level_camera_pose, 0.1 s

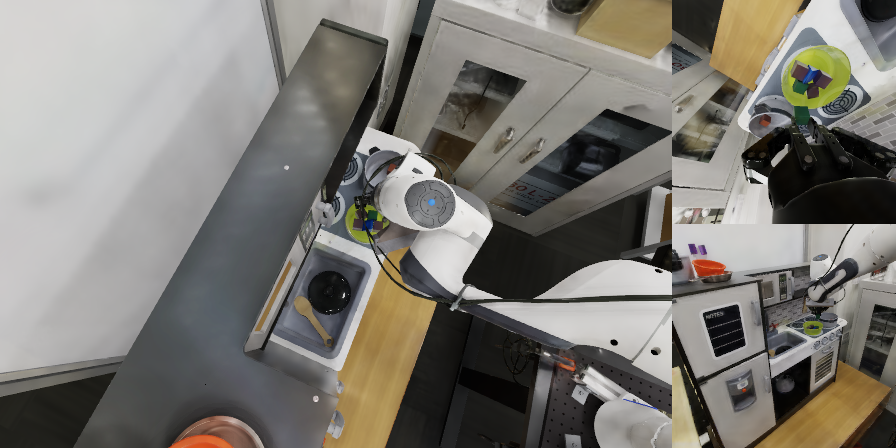R 98 735 308, -10 90 42, -97 1 -24, 25. Camera 841, 0 95 30, 100 0 0
R525684327490590542403501476025

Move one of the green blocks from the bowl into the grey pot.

R525684335484591539408500462000
